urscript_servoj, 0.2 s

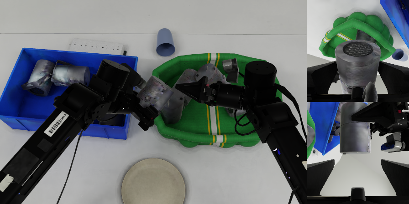R joints 12 86 78 -18 -55 39, 355 -76 259, 32 92 -22, -42 35 84, 88. L joints -31 98 100 -53 18 8, 341 19 201, 35 -58 -73, 76 64 -14, 76. Camera -33 -5 862, 50 1 -86, 1 -100 -1
servoj([0.2058, 1.4945, 1.3695, -0.3100, -0.9519, 0.6764]) # right
rq_move(0) # right
servoj([-0.5391, 1.7018, 1.7412, -0.9282, 0.3098, 0.1343]) # left
rq_move(35) # left

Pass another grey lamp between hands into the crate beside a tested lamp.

servoj([0.1282, 1.4851, 1.4144, -0.5312, -0.9934, 0.5064]) # right
servoj([-0.4868, 1.6157, 1.6502, -0.8874, 0.2501, 0.1948]) # left
rq_move(153) # left
